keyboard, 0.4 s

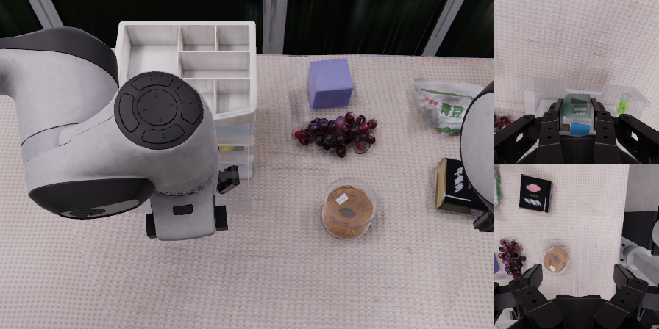R 264 512 232, -2 100 0, -3 0 -100, 85. L -78 652 287, -2 98 20, -99 1 -12, 31. Camera 818, 0 89 45, 100 0 0

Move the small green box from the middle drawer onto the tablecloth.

L> d15 f15 s45 x31
